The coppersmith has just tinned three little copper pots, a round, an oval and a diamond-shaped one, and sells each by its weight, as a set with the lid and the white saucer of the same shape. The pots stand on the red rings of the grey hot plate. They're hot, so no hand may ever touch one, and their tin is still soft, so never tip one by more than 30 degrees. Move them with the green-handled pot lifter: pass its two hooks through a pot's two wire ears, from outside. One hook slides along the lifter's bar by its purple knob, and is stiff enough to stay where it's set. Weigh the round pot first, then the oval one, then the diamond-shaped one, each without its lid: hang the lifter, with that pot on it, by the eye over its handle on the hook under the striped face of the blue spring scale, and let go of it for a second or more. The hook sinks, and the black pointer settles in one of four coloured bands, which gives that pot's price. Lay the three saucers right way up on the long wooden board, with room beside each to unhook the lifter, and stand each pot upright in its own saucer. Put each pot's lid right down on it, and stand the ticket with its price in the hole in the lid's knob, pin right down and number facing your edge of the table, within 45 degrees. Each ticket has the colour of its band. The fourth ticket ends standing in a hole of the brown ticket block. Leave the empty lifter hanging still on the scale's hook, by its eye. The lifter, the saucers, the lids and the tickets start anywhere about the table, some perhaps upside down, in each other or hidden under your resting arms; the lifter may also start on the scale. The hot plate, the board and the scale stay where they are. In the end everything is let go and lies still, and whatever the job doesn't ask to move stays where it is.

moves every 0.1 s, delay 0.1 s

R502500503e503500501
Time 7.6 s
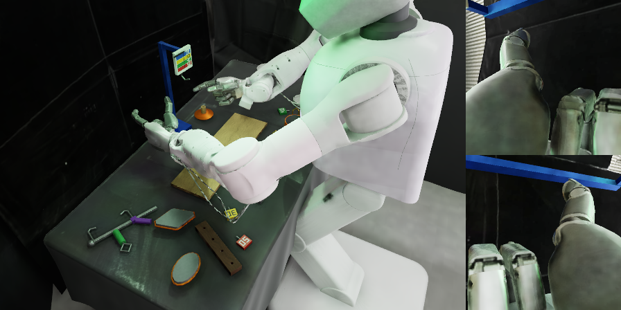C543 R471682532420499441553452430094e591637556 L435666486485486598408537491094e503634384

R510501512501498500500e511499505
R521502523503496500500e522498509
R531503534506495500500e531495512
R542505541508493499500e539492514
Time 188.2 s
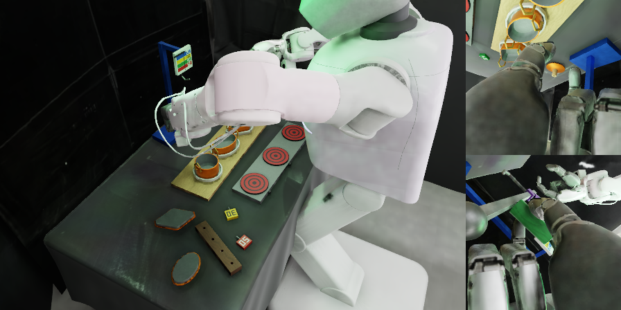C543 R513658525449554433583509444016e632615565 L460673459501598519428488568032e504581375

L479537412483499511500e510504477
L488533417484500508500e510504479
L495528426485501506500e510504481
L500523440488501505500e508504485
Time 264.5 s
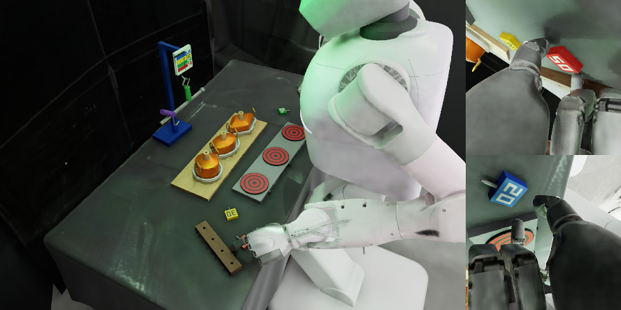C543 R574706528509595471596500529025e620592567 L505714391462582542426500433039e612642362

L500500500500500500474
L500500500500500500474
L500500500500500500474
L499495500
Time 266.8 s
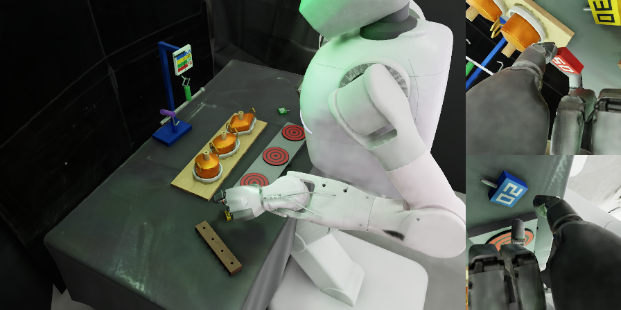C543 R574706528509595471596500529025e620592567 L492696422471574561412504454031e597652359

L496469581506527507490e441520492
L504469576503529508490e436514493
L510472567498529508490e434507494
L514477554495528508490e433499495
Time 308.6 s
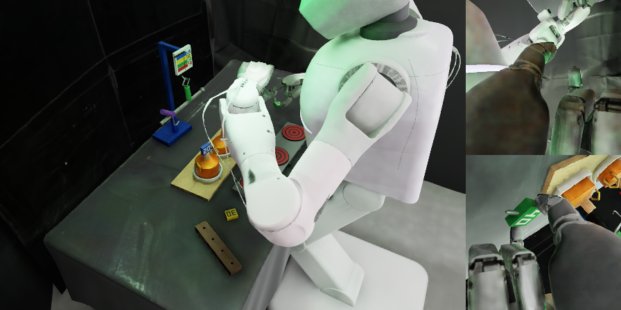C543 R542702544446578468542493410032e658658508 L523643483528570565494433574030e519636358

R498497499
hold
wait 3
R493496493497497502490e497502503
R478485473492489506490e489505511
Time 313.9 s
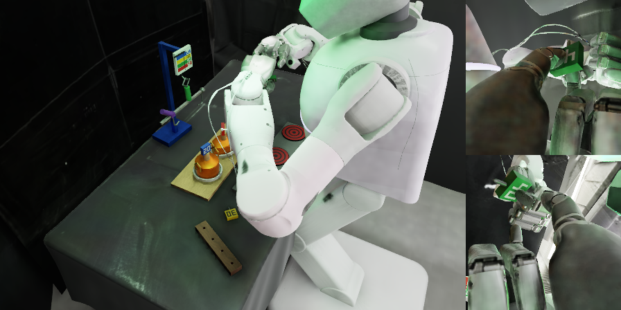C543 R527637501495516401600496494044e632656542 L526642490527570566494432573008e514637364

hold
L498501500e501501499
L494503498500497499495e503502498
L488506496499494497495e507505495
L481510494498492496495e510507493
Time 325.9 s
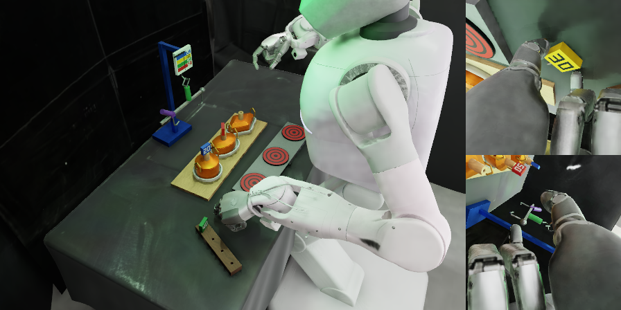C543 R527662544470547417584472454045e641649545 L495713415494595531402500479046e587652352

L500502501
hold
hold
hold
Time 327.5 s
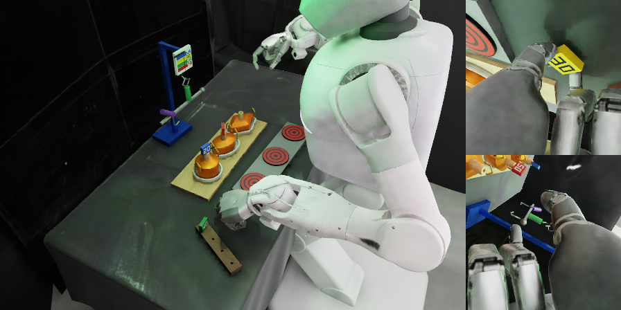C543 R527662544470547417584472454045e641649545 L494711415493595531402500479031e587652352

L497470502
L498482501
L500497500
hold
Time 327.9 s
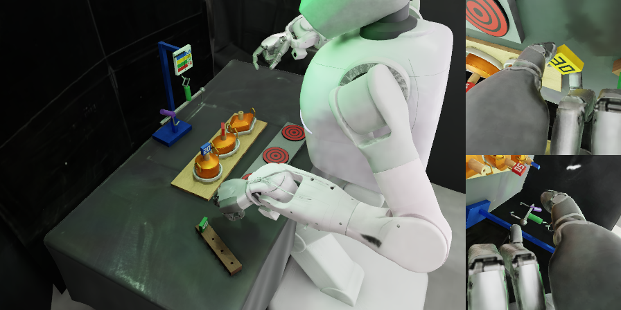C543 R527662544470547417584472454045e641649545 L493702416493595531402500479031e587651351

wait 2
L500500500e500500500
L501500503501500500490e500501500
L502499507503500499490e499501501
L502499511505501498490e498502501
L502498514506501497490e497503502
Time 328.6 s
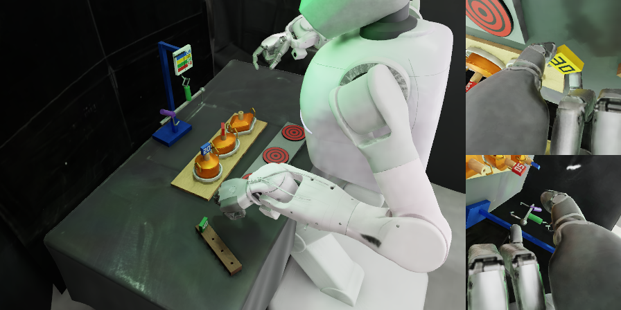C543 R527662544470547417584472454045e641649545 L494703418494594534402502479031e587651351

L503497517508501497490e496503502
L504497520510501497490e496503502
L505496523511502496490e496504502
L506494525512503495490e494505503
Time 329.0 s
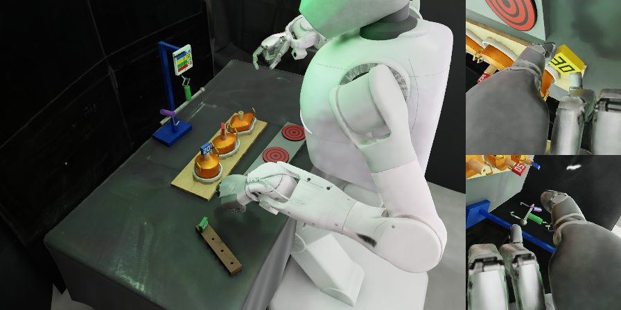C543 R527662544470547417584472454045e641649545 L496702426500589546402510482031e585653352

L507491528513503495490e494505503
L507489530514502494490e493506504
L507488531516502494490e492506504
L507485532517503493490e492506504
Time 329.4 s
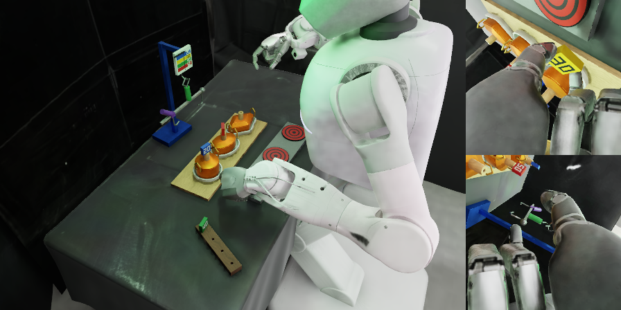C543 R527662544470547417584472454045e641649545 L499698438510577563403522488031e582655354

L508482532517503492490e491507505
L509480532518503492490e491507505
L509477532519503492490e490507505
L508474532520503492490e489507505
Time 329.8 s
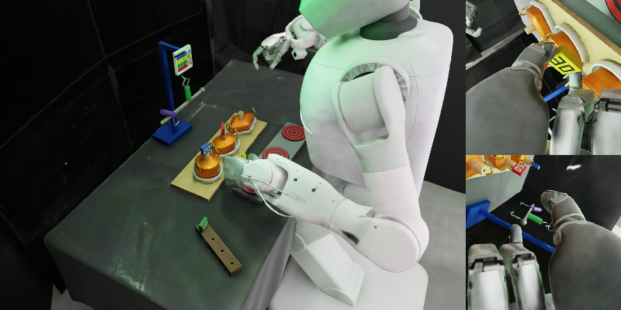C543 R527662544470547417584472454045e641649545 L504691452522555580407536501031e579658356

L508471531520503491490e488507506
L508469529520503490490e488507506
L507467527521503489490e487507506
L505465525521503489490e487507507
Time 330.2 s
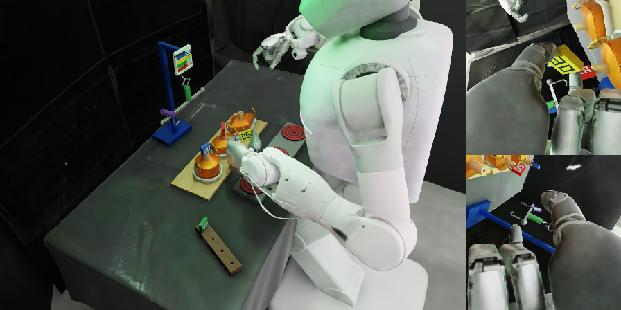C543 R527662544470547417584472454045e641649545 L508678465532524592414548518031e574661358

L504464522521503488490e487507507
L503463519521503487490e486506507
L502463517521503487490e485506507
L500463514521503486490e485505507
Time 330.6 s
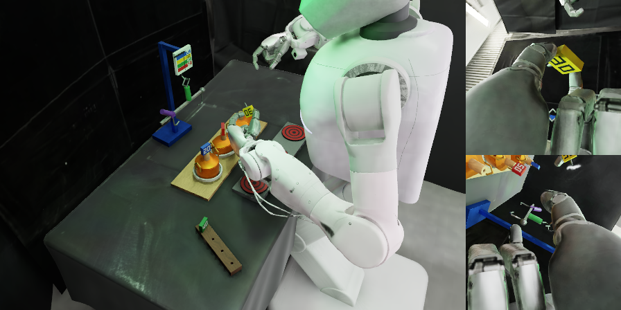C543 R527662544470547417584472454045e641649545 L510663475538487592426555538031e568664361

L497464512520503485490e485505508
L495465510520503484490e484505508
L494467508519503484490e484504508
L491470506518503483490e484503508
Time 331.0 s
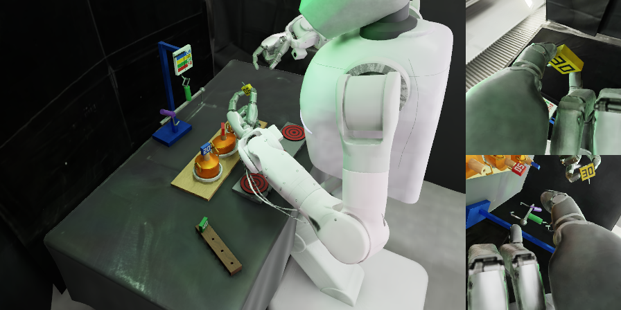C543 R527662544470547417584472454045e641649545 L509648480534451580443557559031e562666365

L489472505517503482490e484503508
L487476505516503481490e484502508
L486479504515503481490e483502508
L484482504514503481490e483501508
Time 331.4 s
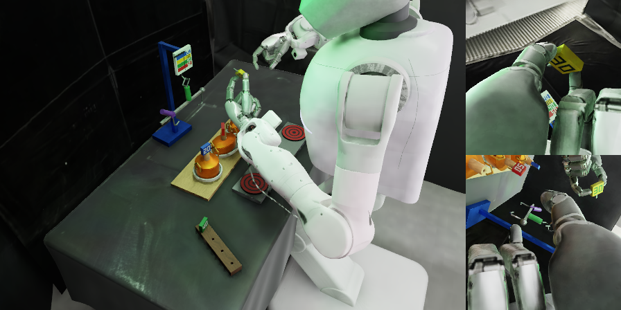C543 R527662544470547417584472454045e641649545 L505636483519425563462554575031e555667368

L483487505513503480490e483501508
L483491506512503479490e483500508
L482494508510503479490e483499508
L482497509509504479490e483499508
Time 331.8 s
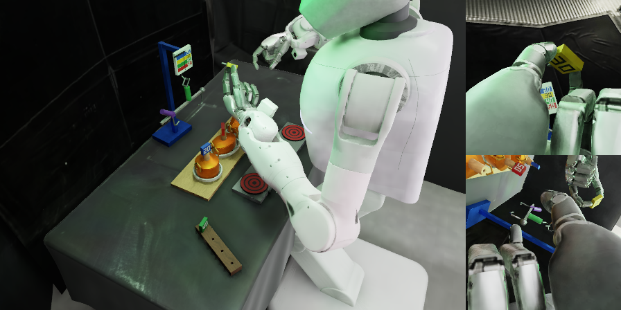C543 R527662544470547417584472454045e641649545 L498631486494412548483548586031e548667372

L483501510508504479490e484498508
L483505511506504479490e484498508
L484508512504504478490e484497507
L486511514503504478490e484496507
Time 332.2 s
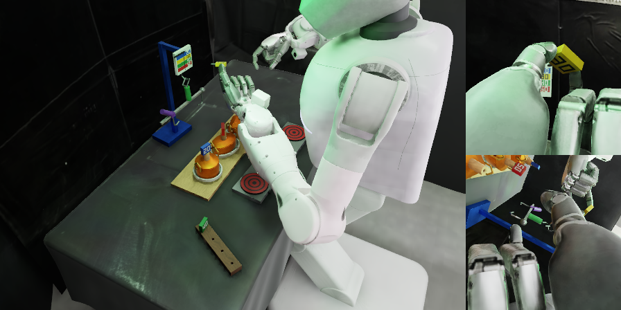C543 R527662544470547417584472454045e641649545 L490632491467414540504541591031e541666376

L488514515503504479490e484496508
L490516515501504480490e485496507
L492518516500505480490e485495507
L494519517499505480490e485494507
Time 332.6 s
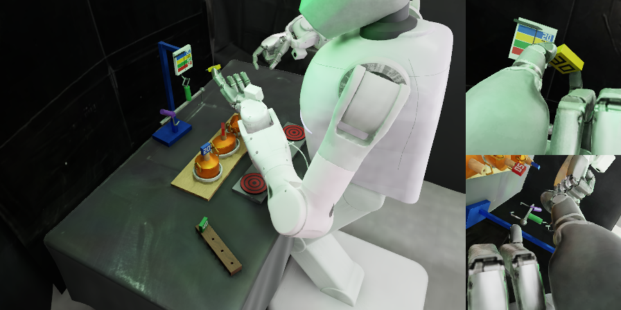C543 R527662544470547417584472454045e641649545 L486639497444428541523534591031e534664379

L497520516498504481490e485494507
L499521515498504482490e486494506
L500522515497505482490e487494506
L502523514496505482490e487494506
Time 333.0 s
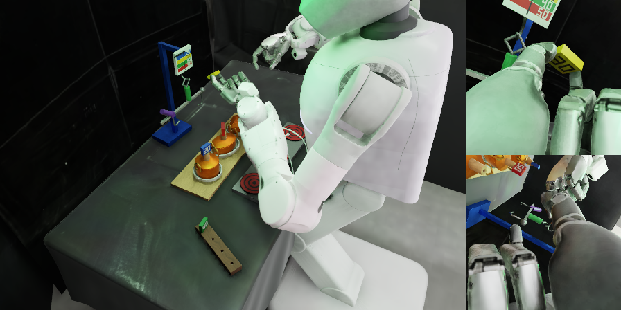C543 R527662544470547417584472454045e641649545 L485648504429449548539528588031e528662382

L504523513495504483490e488493506
L505522512495504484490e488493506
L506522511495504485490e488493505
L508521510495504485490e489493505
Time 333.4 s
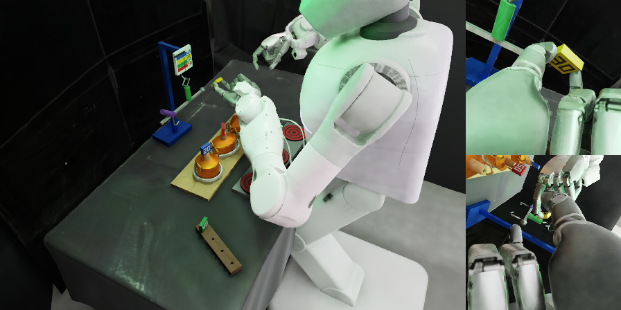C543 R527662544470547417584472454045e641649545 L487658510422473556552522583031e523659384

L509520508495504486490e490493505
L509520507494504487490e491493504
L509519506494504488490e491493504
L509517504495504488490e492493504
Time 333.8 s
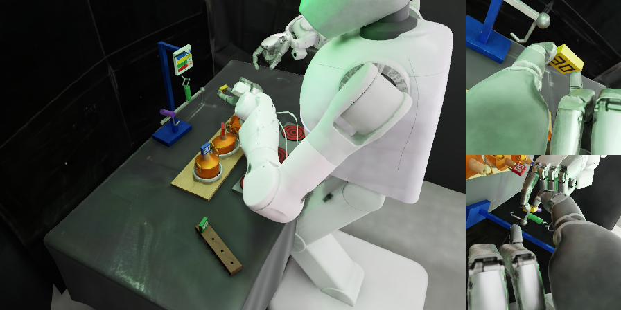C543 R527662544470547417584472454045e641649545 L491667513422495563561517577031e519656387

L509516503495503489490e492493503
L509514503495503490490e493494504
L509513502495503491490e494494503
L509512501495502492490e494494503
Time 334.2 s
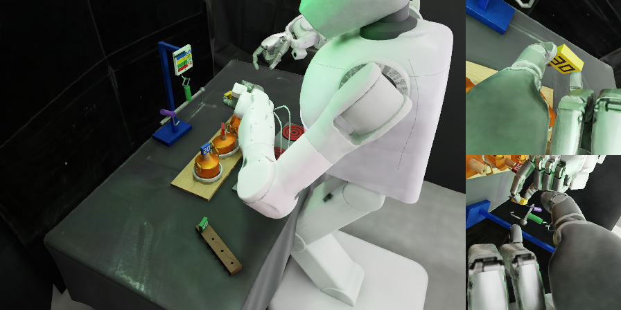C543 R527662544470547417584472454045e641649545 L495674515426513566567512573031e515653388

L508510500496502492490e495495502
L507509500497502493490e495495502
L506508500497502494490e496496502
L505506500497501495490e497497502
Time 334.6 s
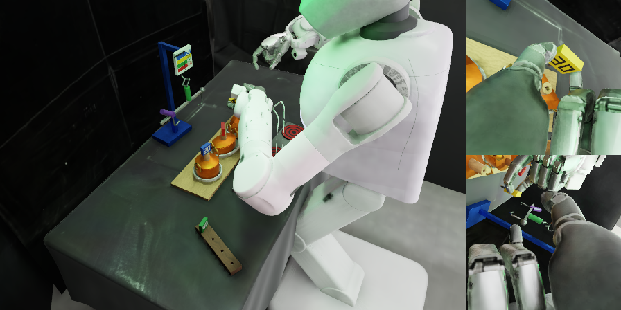C543 R527662544470547417584472454045e641649545 L499678515431525567571508570031e513651389

L504505500497501496490e497497502
L503504500498501497490e497497501
L503503499e498498500
L501501499499500499490e499499500
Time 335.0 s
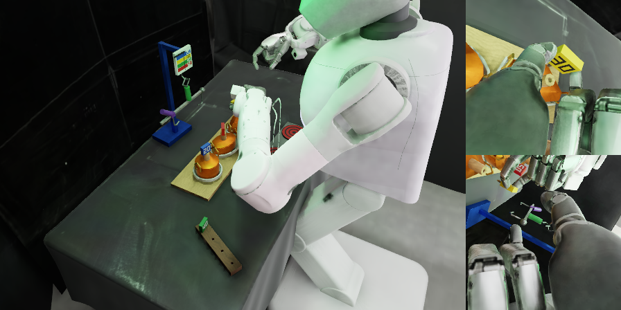C543 R527662544470547417584472454045e641649545 L501680515433531567572507569031e512650390

Le500500501
hold
hold
hold
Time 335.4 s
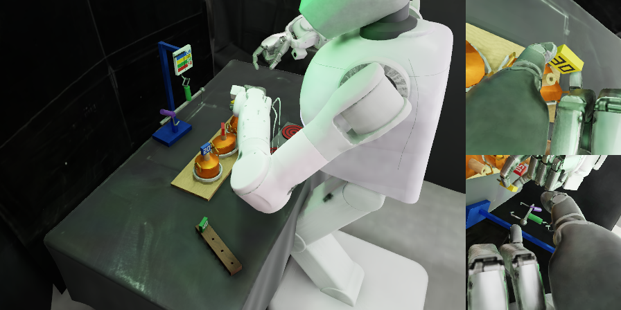C543 R527662544470547417584472454045e641649545 L501680515433532567572507569031e512650390

hold
L502501501
L503502502
L503502502
L502502502
L502502502
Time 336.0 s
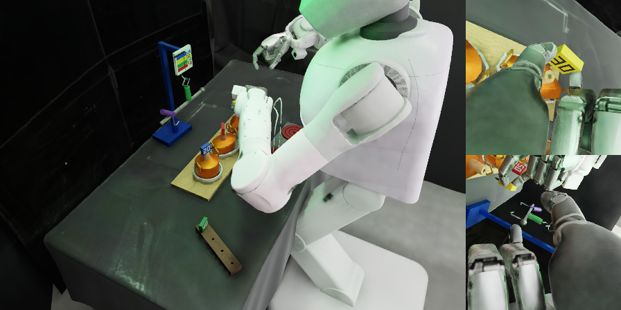C543 R527662544470547417584472454045e641649545 L502681515433532567573507568031e512650390

L502502502
L503502502
L503502502
L503501502
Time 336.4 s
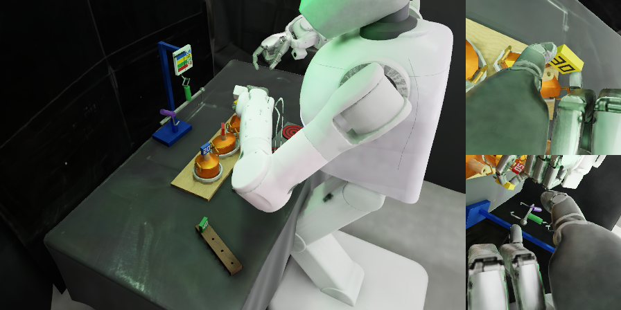C543 R527662544470547417584472454045e641649545 L503682516433532567573507568031e513651391

L502501502
L502502502
L503502502
L502502502
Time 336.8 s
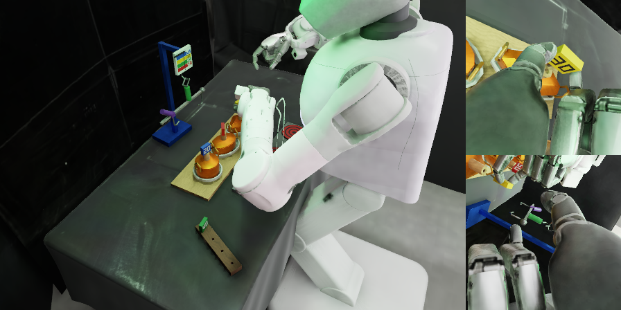C543 R527662544470547417584472454045e641649545 L504682517433532567573507568031e513652392

L502502501
L502502501
L502502502
L502502502
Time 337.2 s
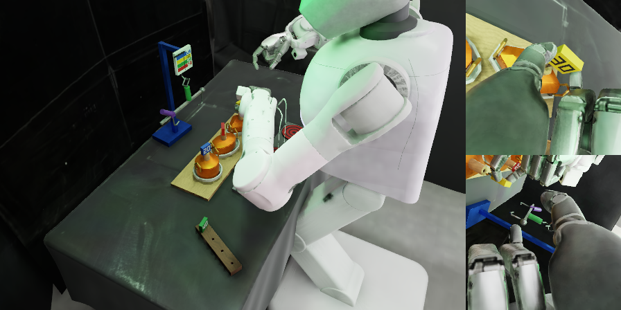C543 R527662544470547417584472454045e641649545 L505683518433533567573507568031e513652393

L502503502
L501503501
L500503500
L500504500
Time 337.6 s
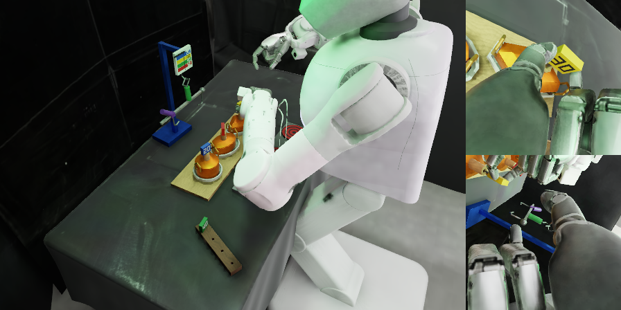C543 R527662544470547417584472454045e641649545 L506685518433533567573507568031e514653393

L500504500
L500503501
L500503501
L501504500
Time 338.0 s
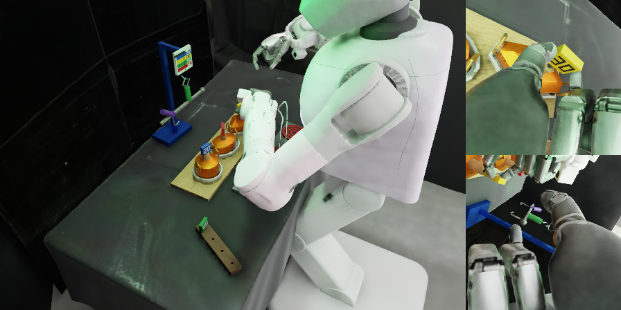C543 R527662544470547417584472454045e641649545 L506686518433533567572507569031e514653393

L500504500
L500503500
L500503500
L500503500
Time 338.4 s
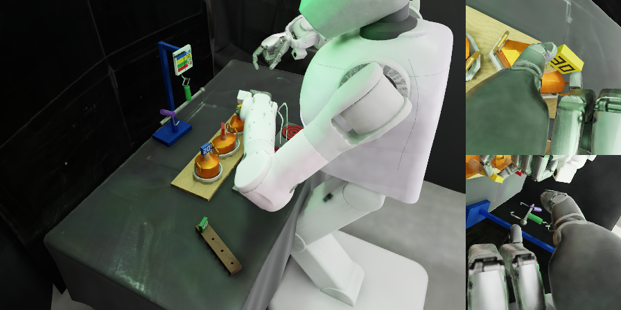C543 R527662544470547417584472454045e641649545 L506688518433533567572507569031e514653394

hold
L500502500
L500502500
L501502501
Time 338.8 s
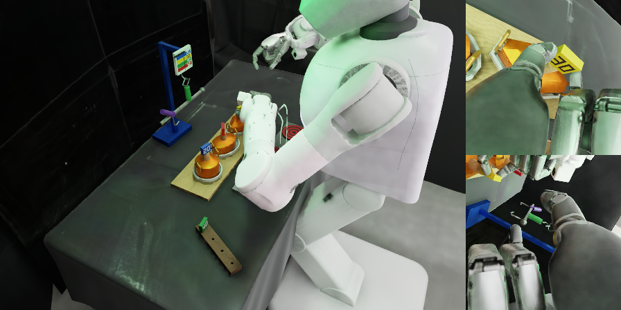C543 R527662544470547417584472454045e641649545 L506689518433532567572507569031e515654394

L501502500
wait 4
L500500500
hold
hold
hold
L500500500500500500526
L500500500500500500526
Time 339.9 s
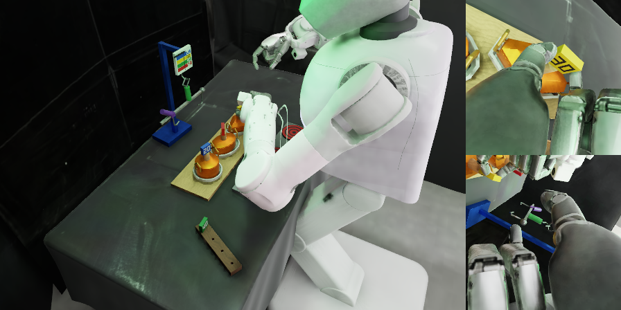C543 R527662544470547417584472454045e641649545 L506689518433532567572507569031e515654394

L500500500500500500519
hold
hold
hold
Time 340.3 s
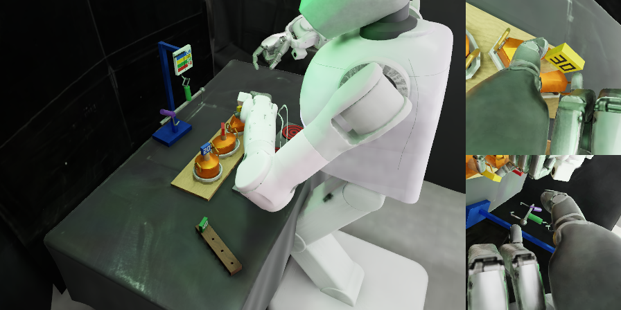C543 R527662544470547417584472454045e641649545 L506689518433532567573507568050e515654393

hold
L502494498
L505489495
L508481491
L511473488
L512471487
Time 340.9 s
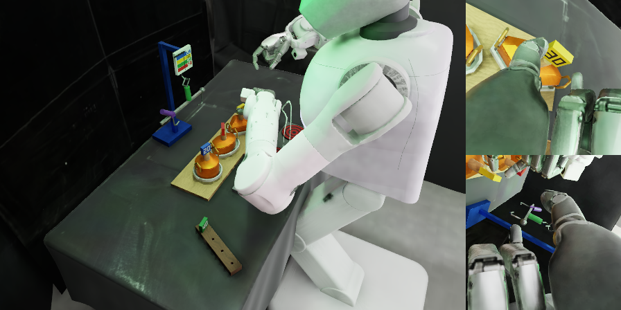C543 R527662544470547417584472454045e641649545 L509682515434532567573507568050e514653391

L512471487
L506484493
L500497499e496495499
Le496496500
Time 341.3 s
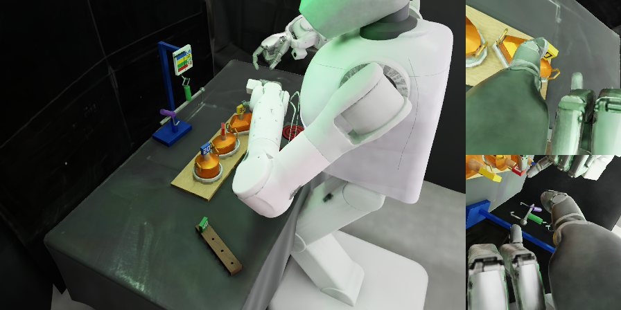C543 R527662544470547417584472454045e641649545 L513674511433532567573507568050e513650387

hold
hold
hold
L498496489502500498500e502498487
L495487467506499493500e509493460
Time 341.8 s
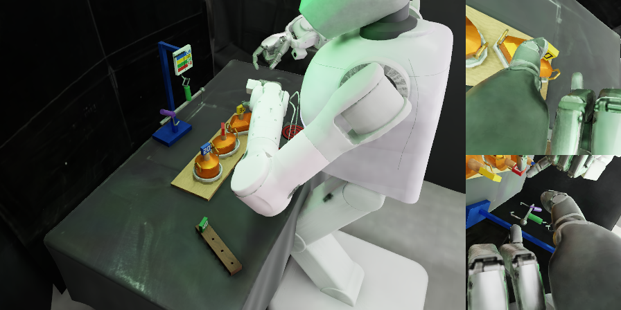C543 R527662544470547417584472454045e641649545 L512673511434532568573506568050e513649385

L495480452508499490500e514486444
L497483461506499493500e512485455
L498493483e505492481
L500499497
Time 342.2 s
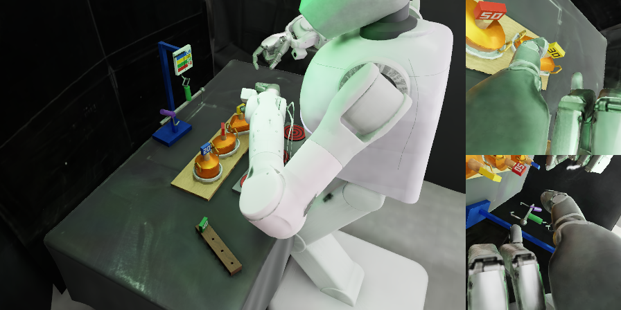C543 R527662544470547417584472454045e641649545 L510666496436533570572492569050e517645369

hold
hold
hold
hold
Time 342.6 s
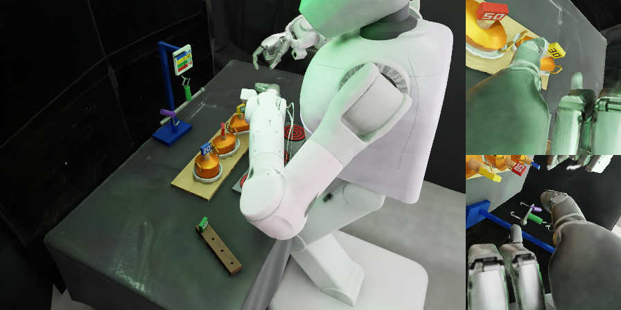C543 R527662544470547417584472454045e641649545 L510666495436533570572492569050e517644368

hold
hold
hold
hold
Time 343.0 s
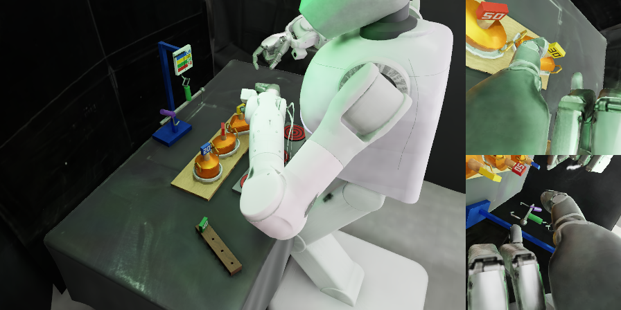C543 R527662544470547417584472454045e641649545 L510666495436533570572492569050e517644368

hold
hold
hold
hold
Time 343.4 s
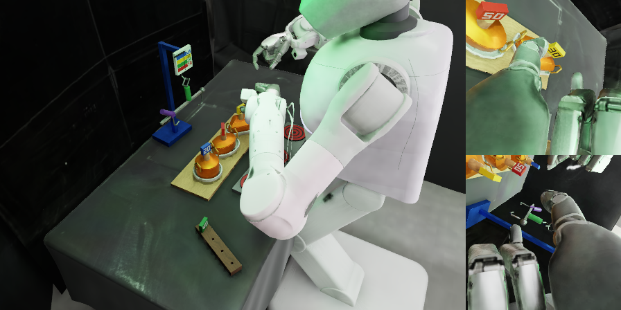C543 R527662544470547417584472454045e641649545 L510666495436533570572492569050e517644368

done
